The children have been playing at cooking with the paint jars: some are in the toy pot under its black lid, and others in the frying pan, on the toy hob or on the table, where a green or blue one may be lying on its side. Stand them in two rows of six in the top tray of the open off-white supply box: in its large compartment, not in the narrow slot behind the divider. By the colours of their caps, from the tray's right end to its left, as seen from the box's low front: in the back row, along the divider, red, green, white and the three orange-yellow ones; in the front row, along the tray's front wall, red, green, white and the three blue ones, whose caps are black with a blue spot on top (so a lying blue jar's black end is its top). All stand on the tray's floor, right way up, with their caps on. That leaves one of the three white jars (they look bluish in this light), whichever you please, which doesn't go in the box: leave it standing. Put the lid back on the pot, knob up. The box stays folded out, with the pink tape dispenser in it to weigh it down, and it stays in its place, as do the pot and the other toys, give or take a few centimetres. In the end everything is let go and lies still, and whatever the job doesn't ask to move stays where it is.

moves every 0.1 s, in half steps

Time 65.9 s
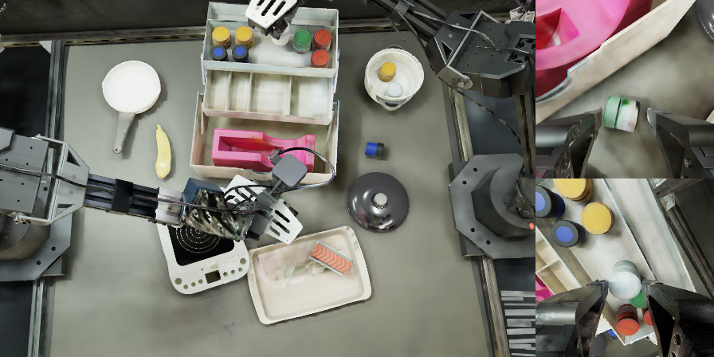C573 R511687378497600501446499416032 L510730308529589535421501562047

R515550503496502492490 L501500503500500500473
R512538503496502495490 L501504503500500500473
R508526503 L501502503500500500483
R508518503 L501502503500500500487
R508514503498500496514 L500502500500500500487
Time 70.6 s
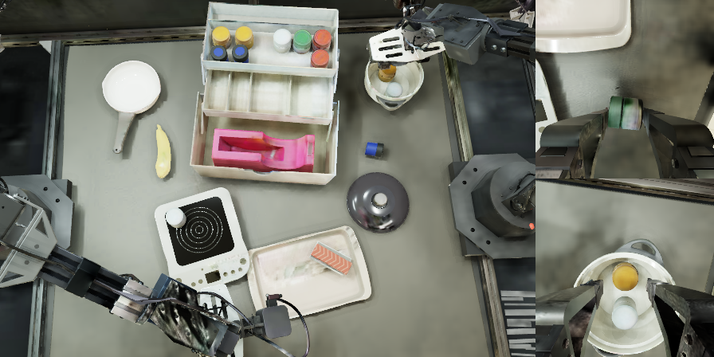C573 R569720381494597525402499480043 L486727246502600499476501597034

R498548499 L498532503
R498536499 L497520501
R501524498 L496512502
R501512498 L497508501
R501504498 L496506502
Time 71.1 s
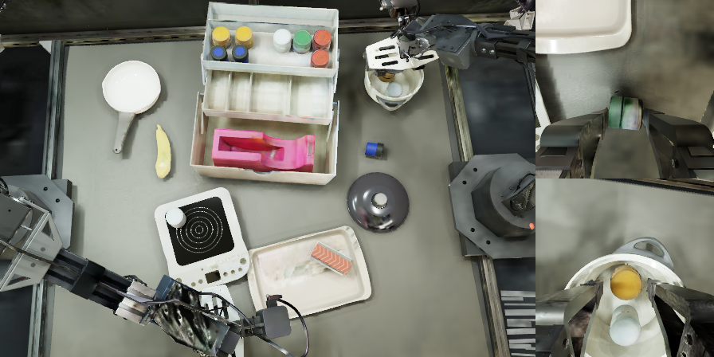C573 R569726381494596525402499480043 L486730246502600499476501597034

L496506502501500503514
L497506501501500503510
R500500500501500498476 L497504501501500503507
R500500500501500498476
R498502499500500500486
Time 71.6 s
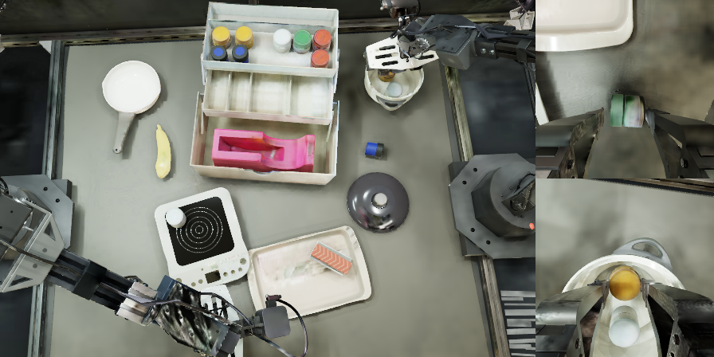C573 R569726381494596526402499480031 L485731246500600499476501597043

R498502496498498499489
R498502496498498499489 L508482498497494498500
R497500498500498500489 L515462496492486497500
R494482506502500501490 L515432496487468501500
R489464512505500503490 L514406497482454502500
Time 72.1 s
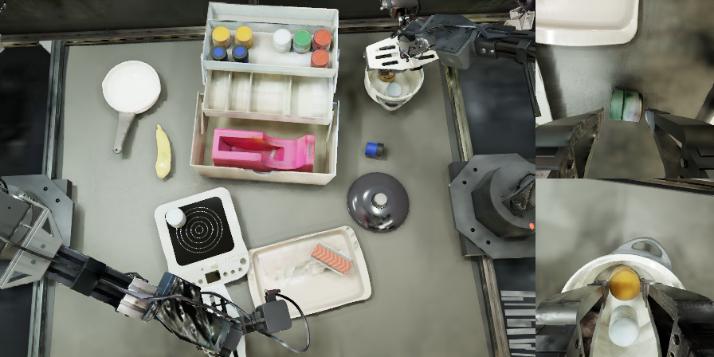C573 R569726381495597525402500481031 L485726246498600496466503594043

R491432511 L510406499478440507500
R488404511507498504490 L507418500474432509500
R483380508505496503490 L503446499475428512506
R479370503502494504490 L503468499474426514506
R451364501502486504490 L497482501474426514506
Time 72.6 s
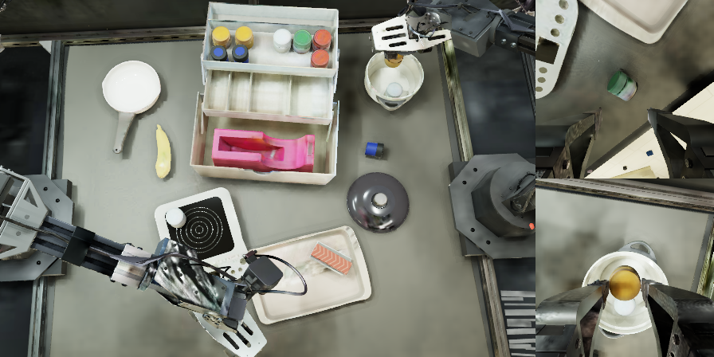C573 R568708381495597525402500479031 L485716246495597477422511562049

R429362498502480504490 L494490501476428515500
R396362497503470502490 L496488502474428514500
R375362496503464502490 L496486499474428514500
R362366497501462503490 L497484501474426514500
R360368497501460503490 L500484500474426514500
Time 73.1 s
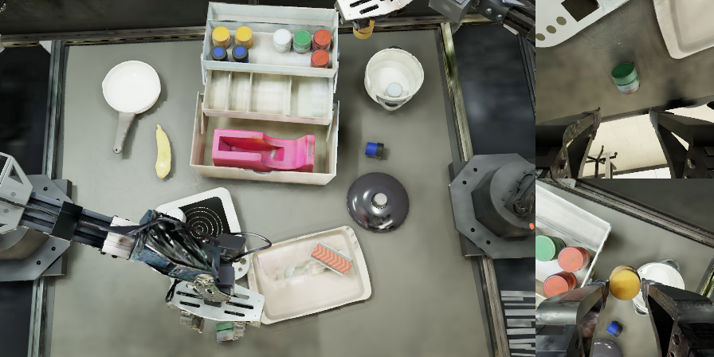C573 R545681380490597522410500456031 L484714246503591459401507510050

R360382497502460504490 L500488500476436510500
R358396496502462504490 L500492500480446508500
R359440495502462504490 L502506501488464507500
R362474494502462504490 L502520501492476504500
R381518495502466504490 L501528503495486504500
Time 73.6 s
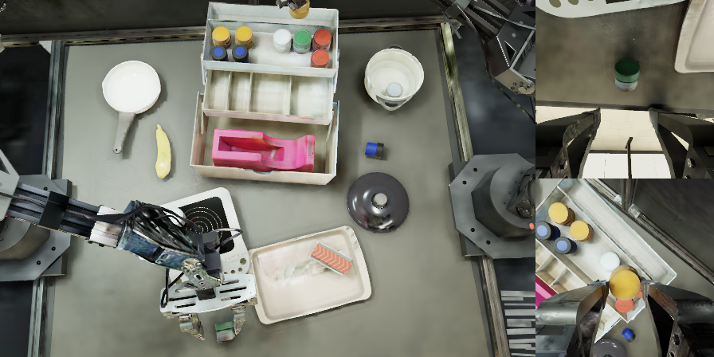C573 R515670380484597517426500432031 L485715245513587451402502479050

R396544493504470505490 L499534502498492503500
R430554496503480507490 L498526503
R453552498503488507490 L496514502
R477534499503494507490 L496508502
R489522498 L494508501
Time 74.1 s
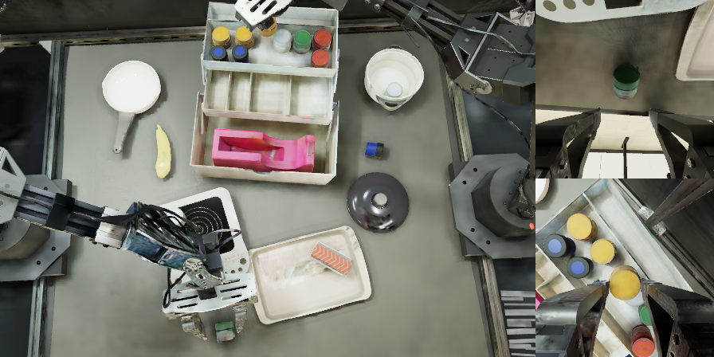C573 R504683380482597516434500425031 L485718245513586451403502477050

R493504496 L494508501
R495490497 L494508501
R495484497 L496504502
R496482495 L499504502
R496482495
R495484497
R496482495
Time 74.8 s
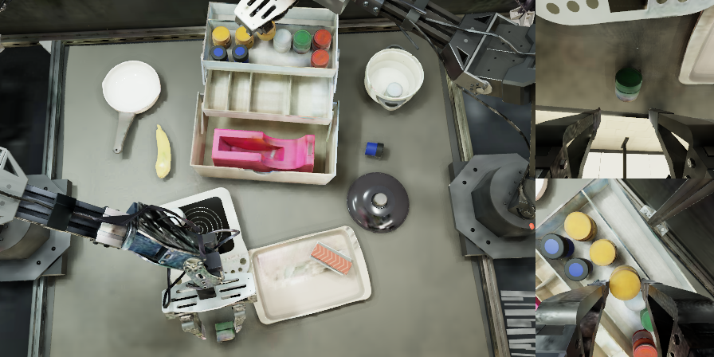C573 R504685380481597516434500424031 L485719246513586451403501476050

R497484498
R498484499
R500484500
R500486500
R500492500
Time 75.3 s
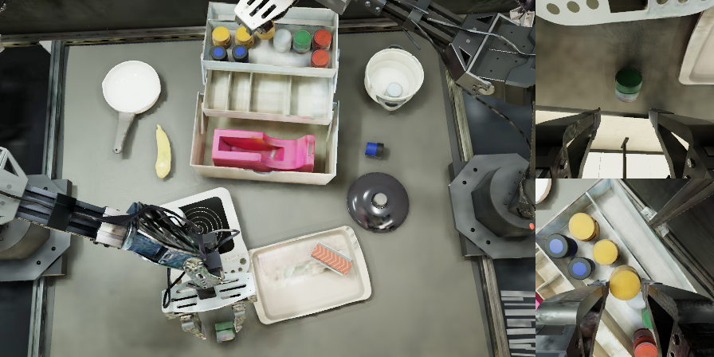C573 R503684380480597516435499424031 L485719246513586451403501476050

R500496500
hold
hold
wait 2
R494504487 L501510498502506501500
R489508473 L507516497502512501500
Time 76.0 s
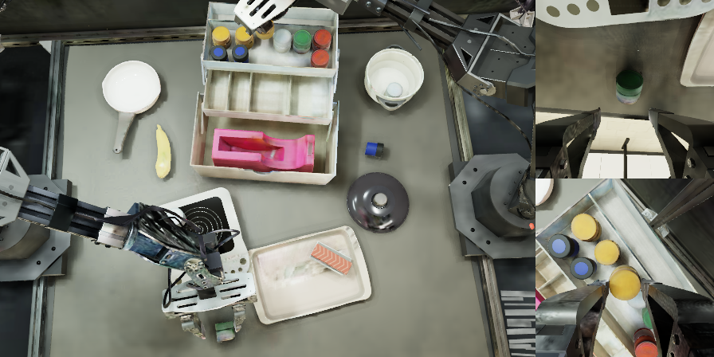C573 R503683379480597516435499424031 L484721246511587451402500478050

R490508476 L509530497500512500500
R494506487 L513536494499510497500
R501504498 L514536497
R504504505 L511534498
R505510503 L510522499
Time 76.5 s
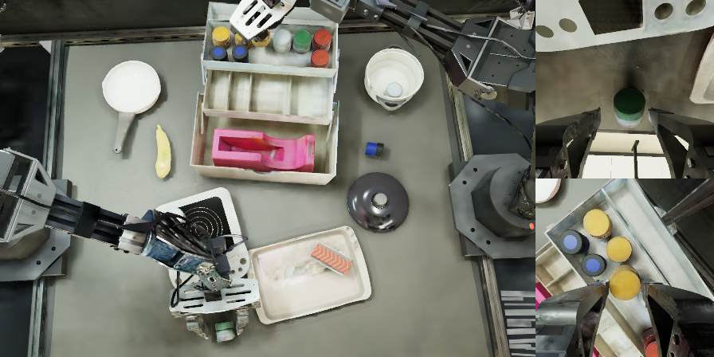C573 R501684376480597516436499423031 L485729245508587451401500484050

R505518503 L509514501
R504526505 L506506502
R504530505 L506502502
R503526517 L504500501
R504522527 L504498501
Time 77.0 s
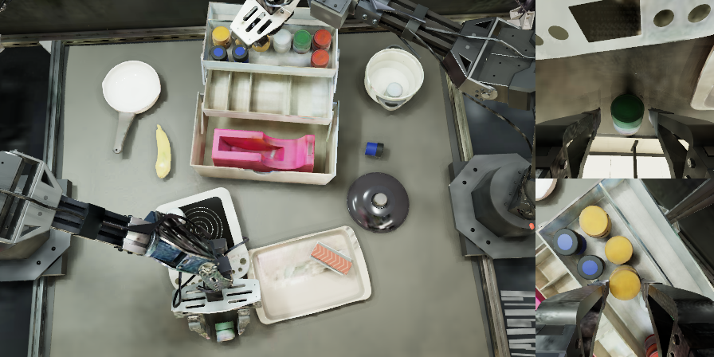C573 R501688376479596516436499423031 L485730245508587451401500483050

R505522525 L504498501500500500469
R505524528 L504498501500500500469
R504532522 L504498501500500500481
R504538515 L504498501501500498488
R503538509 L504498501501500498488
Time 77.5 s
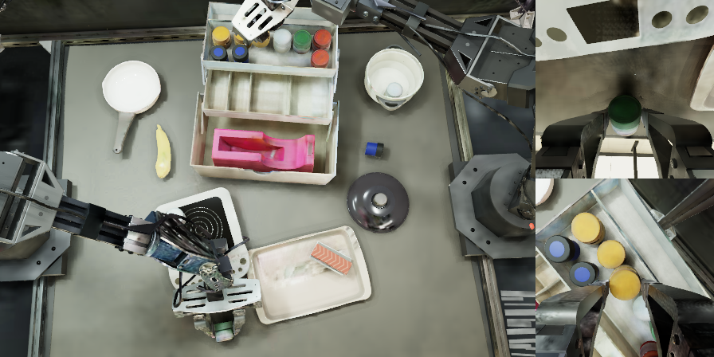C573 R501689379478596517436499423031 L485731245508587451401500484032

R505538511499502494490 L503498499500500500488
R506534509497502493490 L508478498501502498490
R506530509497502493490 L513462499505504496490
R504530508496502495514 L507438504516512498490
R504526508498502496505 L498418506524518500490
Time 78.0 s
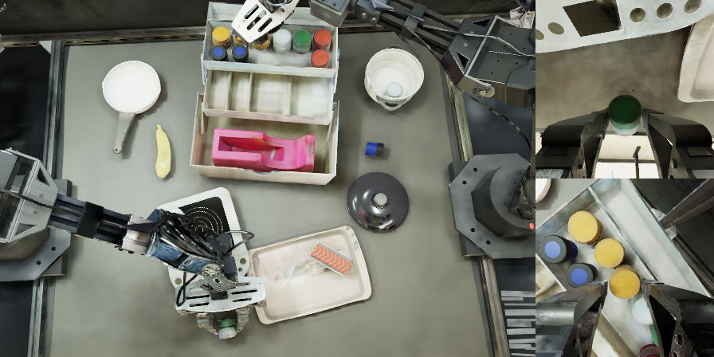C573 R501691379478596517436499423036 L487725247506590456401500486032

R504524508 L489426509538524501490
R506526506 L483440510547528502490
R502500508498502499500 L481466514554528502490
R498470511501502503500 L482484517558526500490
R507442497501498503500 L484494520562524498490
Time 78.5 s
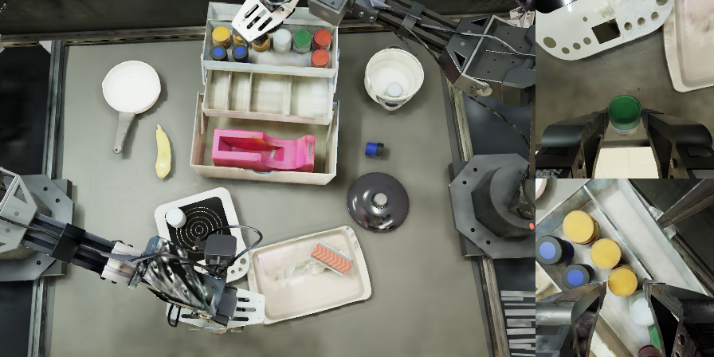C573 R502691379480597516435499424036 L484717251498600492400498503032

R514426486502494501500 L485500519564524497490
R538432454501486498500 L486502522568522495490
R558440428499480497500 L488500521570522492490
R578464398497472493505 L493496522572522486490
R589486379495468489505 L494494520574522482490
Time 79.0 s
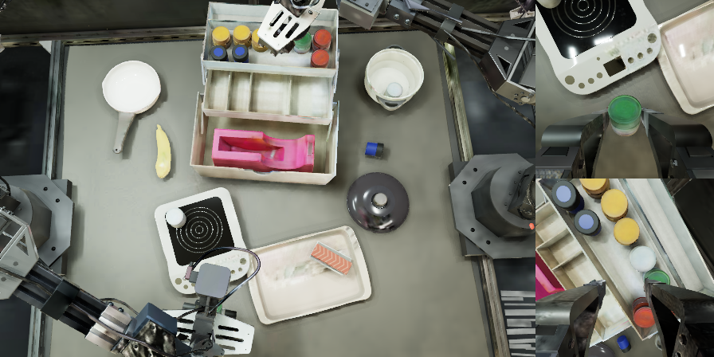C573 R514683368484598512445501417039 L481718256504591542401497516032

R594496370495466489506 L494492520577524479490
R597500370495464489500 L494490520578526477490
R600510372495464489505 L495492518569524476490
R599518374496466488500 L492494519561522481490
R599542374494466487500 L494502516542516487490
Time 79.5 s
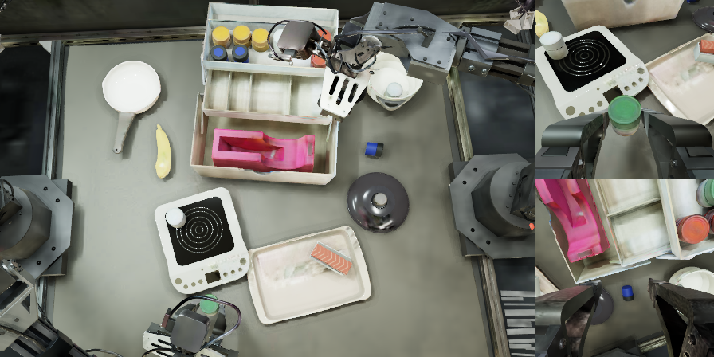C573 R536685341490599506467502406046 L480717259526559577405501531032

R598562375494466487500 L495512511529512493490
R599582378493466488500 L497518508515506496490
R599594378493464488500 L494522506508504498490
R586600394495468489500 L495514504506504499490
R575604410497474491500 L494506501504504501490
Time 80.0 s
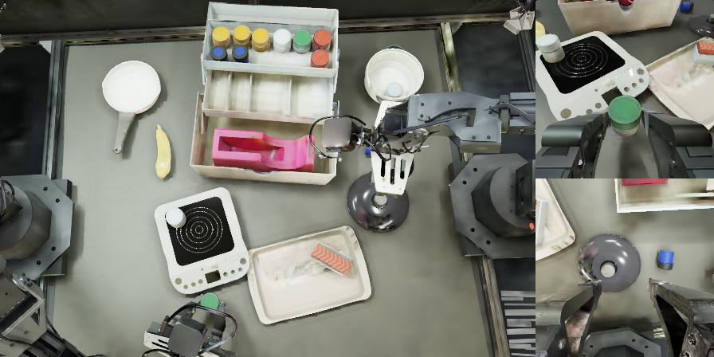C573 R556703316498600500491500400046 L480720261529552580406502533032

R552596441498484492500 L494502501
R535588463499490494500 L494498501
R517566482499496494500 L494498501
R509550489 L494498501
R507530493 L494498501
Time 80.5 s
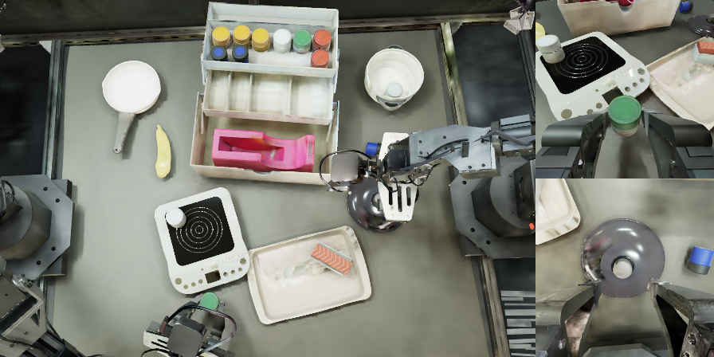C573 R560716311499600500497500400046 L480721261530551581406501534032

R506518494
R508512496
R509512494
R509510494
R508510496
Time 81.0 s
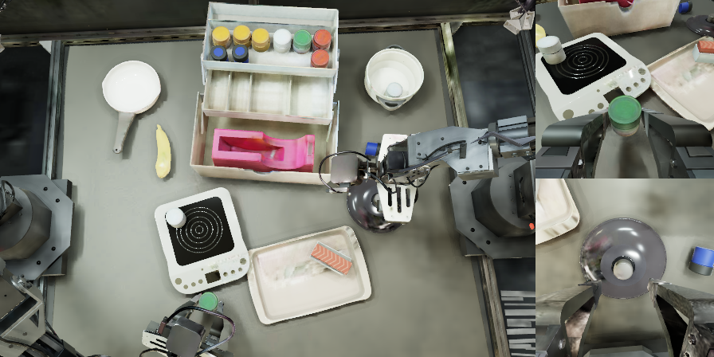C573 R560717310499600500497500400046 L480721261530550581406500535032

R505508496
R504504498
R503502499
R501502498
hold
hold
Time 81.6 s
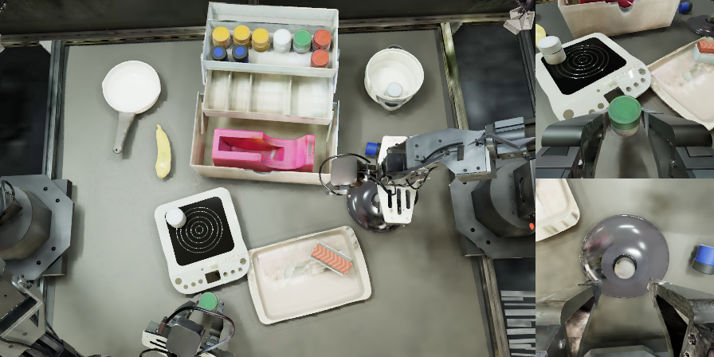C573 R561718310501600500497500400046 L480721261530550581406500535032

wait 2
R500512500 L501510498
R500524500 L502520497
R499538502 L502534497
R499546502 L500546500
R499538502 L502542501
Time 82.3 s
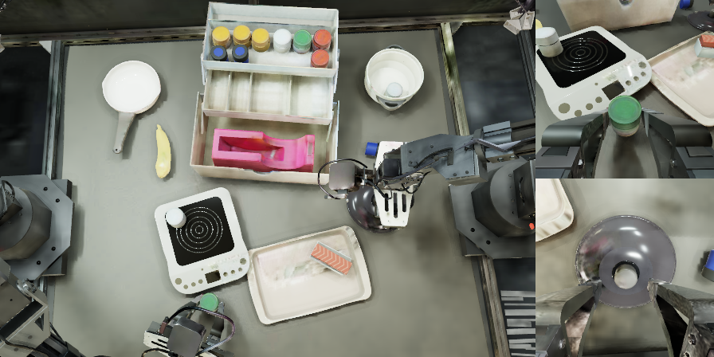C573 R561725310501600499497499400046 L480725261530551581406501535032

R499528502 L502536501
R499514502 L503524499
R499506502 L502516501
R498502503 L503512499
R498500503 L503510499
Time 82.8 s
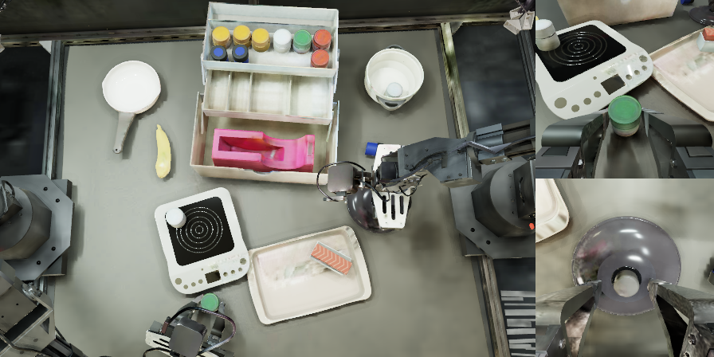C573 R561728309501600499497499400046 L480727261530551581406501535032

R498500503501500503466 L503510499
R498500503501500503466 L503510499
R501500503500500500479 L503508499500500500514
R501500503500500500488 L503506499498500499511
R499500502500500500488 L500502500500498500508
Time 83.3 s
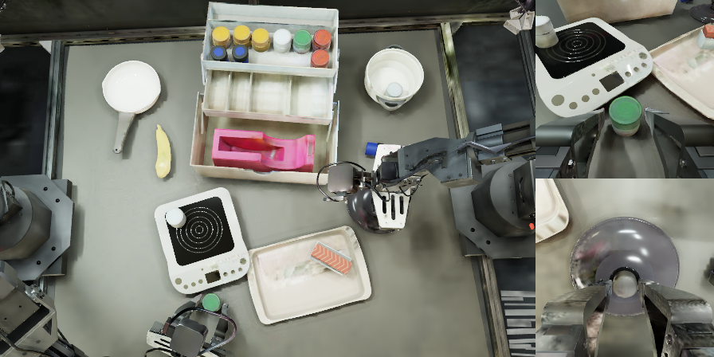C573 R561728310501600499497499400025 L480728260531551581406501535042

R499500502500500500488
R492482502501500503490
R484466502500500507490 L499500502
R483436503500500507490 L502484497492504502500
R483412501500500507490 L507468493484506502500
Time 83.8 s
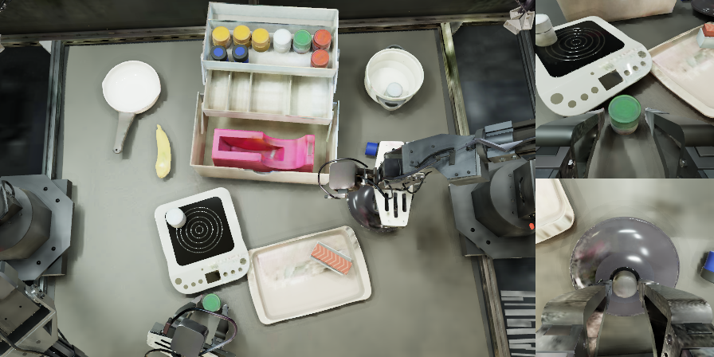C573 R561722310500600500497500400025 L480728259531552579407501536042

R493394507501502503490 L507432493467516509505
R497384515499506502490 L503404499456522519505
R504398548499520502490 L498402511444528525506
R507416579499532502490 L493412514438530531500
R514446620500548500490 L492450512444528530500
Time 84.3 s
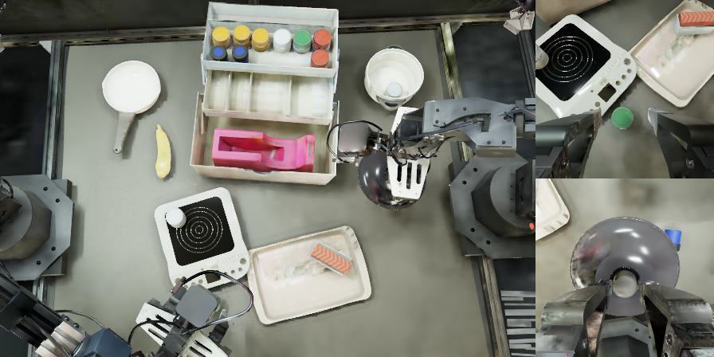C573 R563703319501600499484500401025 L481710259531582549415500553049

R514464644499556502490 L492482509452524525500
R514476659501562503490 L492520502468516519500
R514480666500564500490 L494542498479510513500
R512482665500562500490 L498546496491506506500
R514482666501562503490 L497548498497504505500
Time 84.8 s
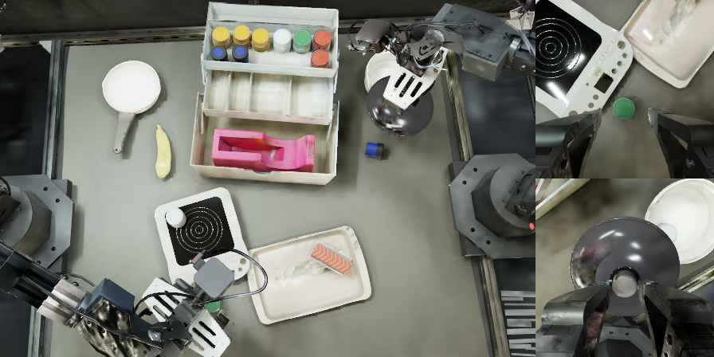C573 R568699353501600499440500420025 L480714259525592529421502562049

R514488644501554503490 L496534502
R511492623502546501490 L497522505
R504508580502530501490 L497512505
R501522549503518502490 L498508506
R499530523502508504490 L497508505
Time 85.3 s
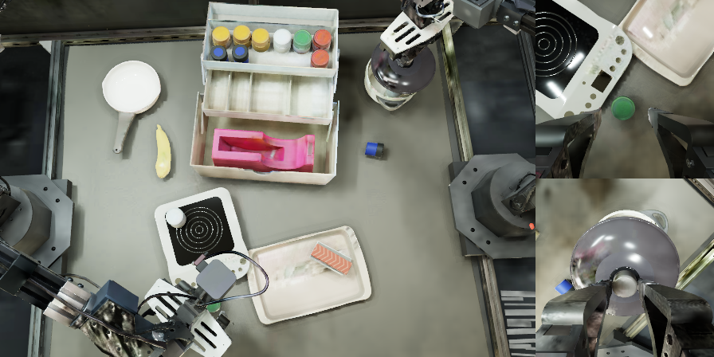C573 R571702373501600498422500438025 L480717259525593528422502562049

R498528511 L497508505
R499520502 L497508505
R499508502 L498506503
L499502502
hold
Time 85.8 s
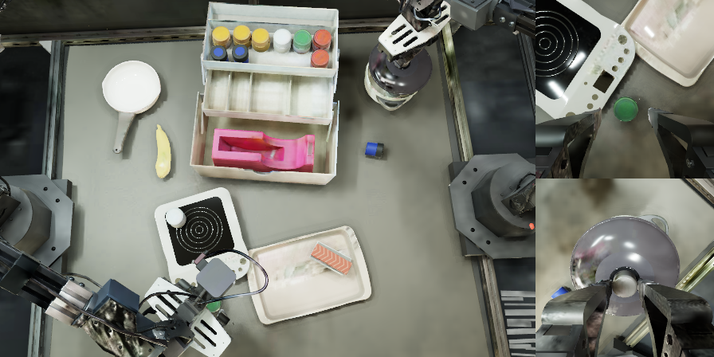C573 R570705374500600499421499439025 L480718259524593528421501562049

hold
R501510498 L503512499
R502520497 L503522499
R502530497 L503536499
R502538497 L503544499
R501532498 L503536499
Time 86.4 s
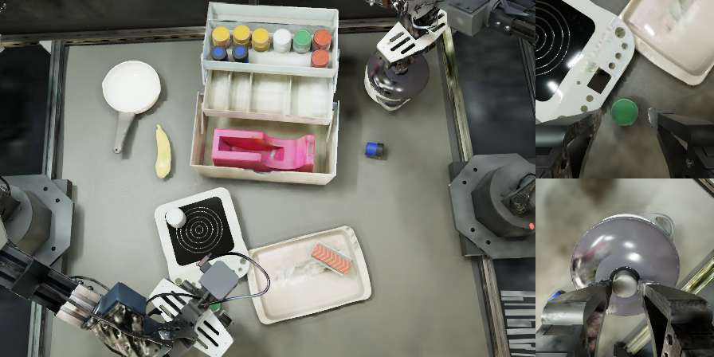C573 R571710373500600499421499439025 L480724259524593528422501563049

R502524501 L502528501
R502512501 L503512499
R500504500 L500506500
L500500500
L500500500
